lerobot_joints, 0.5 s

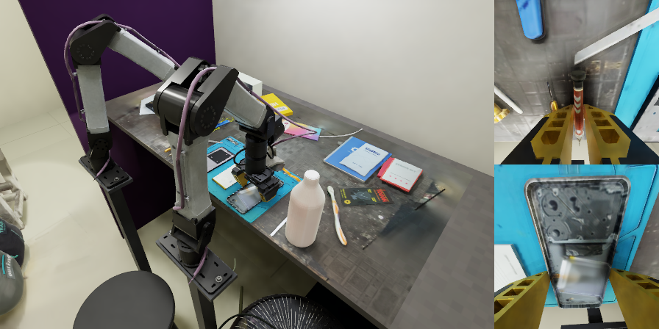R joints 10 95 51 -47 0 11, 255 -187 17, 0 0 -100, -2 -100 0, 78. L joints -20 99 56 -47 0 -19, 262 136 17, -1 0 -100, -1 -100 0, 13. Camera -199 -588 621, 56 53 -64, 69 -72 1
{"right_j1.pos": 9.6, "right_j2.pos": 94.9, "right_j3.pos": 51.2, "right_j4.pos": -46.8, "right_j5.pos": 0.1, "right_j6.pos": 10.9, "right_grip.pos": 83, "left_j1.pos": -19.6, "left_j2.pos": 98.8, "left_j3.pos": 55.6, "left_j4.pos": -47.0, "left_j5.pos": 0.0, "left_j6.pos": -19.2, "left_grip.pos": 14}

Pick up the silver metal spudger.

{"right_j1.pos": 9.9, "right_j2.pos": 94.9, "right_j3.pos": 52.0, "right_j4.pos": -47.9, "right_j5.pos": 0.3, "right_j6.pos": 11.2, "right_grip.pos": 94, "left_j1.pos": -19.6, "left_j2.pos": 98.5, "left_j3.pos": 55.7, "left_j4.pos": -47.1, "left_j5.pos": 0.0, "left_j6.pos": -19.2, "left_grip.pos": 22}
